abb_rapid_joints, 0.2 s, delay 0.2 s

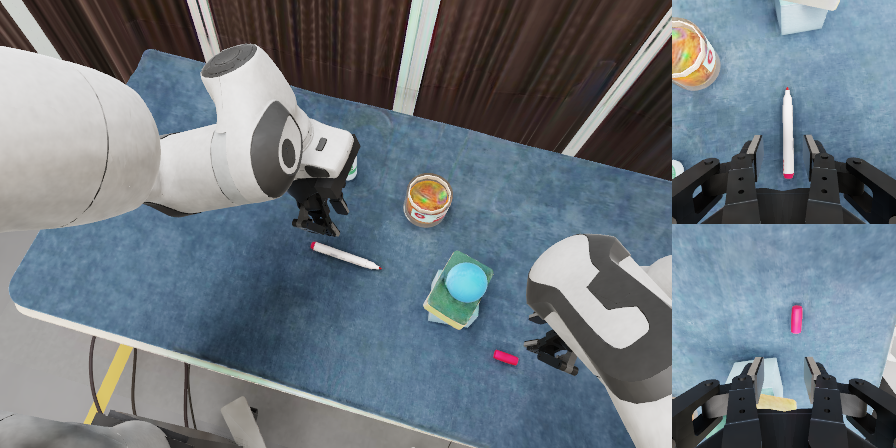R joints -11 -16 0 -161 23 142 17, 356 -289 137, 2 24 -97, -100 4 -2, 34. L joints 7 3 -25 -142 -38 144 62, 447 51 139, -3 -39 -92, -100 7 1, 34. Camera 105 -55 860, 41 13 -90, 29 -96 0
T_ROB_R: MoveAbsJ [-11.5,-15.7,-0.4,-161.0,22.9,141.6,16.7], vmax, fine, tool0;
T_ROB_R: g_MoveTo 34.1;
T_ROB_L: MoveAbsJ [7.4,2.7,-24.8,-141.8,-37.8,143.6,61.9], vmax, fine, tool0;
T_ROB_L: g_MoveTo 34.0;

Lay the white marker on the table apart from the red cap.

T_ROB_R: MoveAbsJ [-12.7,-19.9,-0.4,-162.7,20.9,138.5,19.1], vmax, fine, tool0;
T_ROB_R: g_MoveTo 34.2;
T_ROB_L: MoveAbsJ [7.3,0.3,-24.8,-143.5,-37.5,142.9,61.3], vmax, fine, tool0;
T_ROB_L: g_MoveTo 34.4;
